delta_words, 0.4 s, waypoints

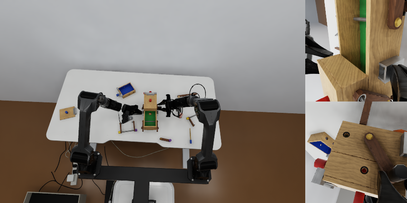R 72 1051 511, -71 68 18, -1 25 -97, 27. L -57 1101 490, 83 56 0, -56 83 2, 0. Camera 1200, 2 89 46, 100 -2 0

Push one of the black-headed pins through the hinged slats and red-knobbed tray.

R right 13 up 9 near 3 tipright 1 open 1 L left 15 down 1 tipaway 1
